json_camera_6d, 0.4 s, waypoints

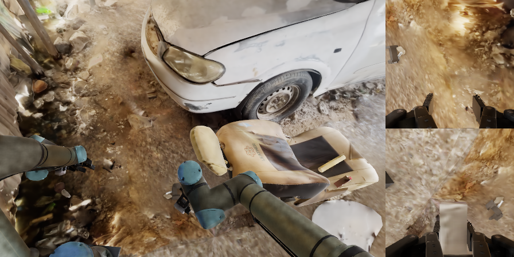R 13 317 878, 6 59 80, -79 -47 41, 37. L -571 221 1128, 40 52 76, -91 32 26, 58. Camera 1171, 0 -63 -78
{"right": {"position": [0.013, 0.317, 0.878], "rotation": [-0.615, 0.658, -0.434, -0.786, -0.467, 0.406], "gripper": 0.037}, "left": {"position": [-0.571, 0.221, 1.128], "rotation": [0.104, 0.797, -0.595, -0.911, 0.316, 0.264], "gripper": 0.058}}

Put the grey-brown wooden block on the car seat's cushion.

{"right": {"position": [0.134, 0.243, 0.809], "rotation": [-0.857, 0.379, -0.349, -0.511, -0.540, 0.669], "gripper": 0.001}, "left": {"position": [-0.571, 0.221, 1.129], "rotation": [0.103, 0.796, -0.596, -0.911, 0.315, 0.264], "gripper": 0.058}}
